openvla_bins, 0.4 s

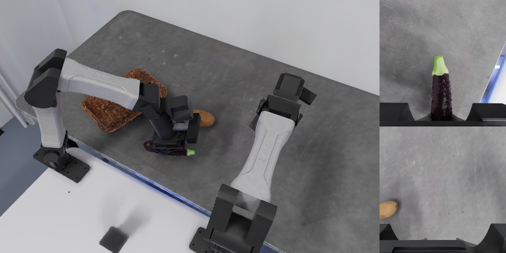R 215 26 837, 23 8 97, 79 56 -24, 47. L -83 73 964, 27 60 76, -16 80 -57, 26. Camera 895, 0 -59 -81

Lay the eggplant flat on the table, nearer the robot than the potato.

128 128 128 128 128 128 162 131 140 144 128 127 129 0
